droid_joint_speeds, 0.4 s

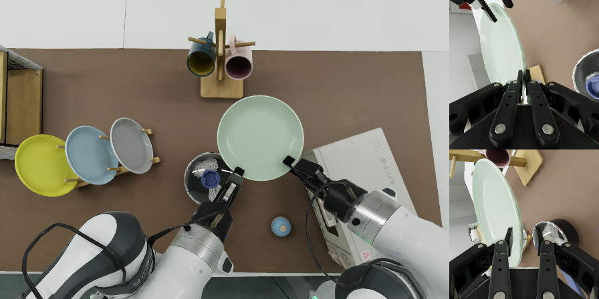R joints 27 -29 -1 -147 54 161 25, 482 -160 295, 54 58 -62, -43 -45 -79, 34. L joints -45 -13 -1 -132 56 169 28, 462 -35 302, 69 -41 -59, -51 30 -81, 7. Camera 451 0 864, 12 -1 -99, 0 -100 1

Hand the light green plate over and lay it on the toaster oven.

[0.04, -0.01, -0.03, -0.01, 0.00, 0.02, 0.00, 1.00, 0.00, 0.00, 0.00, 0.00, 0.00, 0.00, 0.00, 1.00]
